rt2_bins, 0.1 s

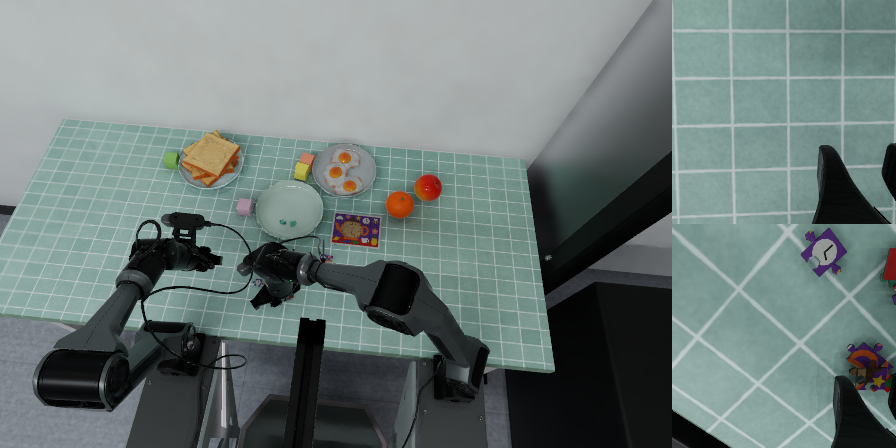R 140 99 27, 1 0 -100, 68 -73 0, 25. L 194 299 82, 35 0 -94, -1 -100 0, 29. Camera -153 -37 979, 46 3 -89, 9 -100 2

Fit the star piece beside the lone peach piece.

0 128 127 126 128 128 128 191 128 128 128 128 128 128 178
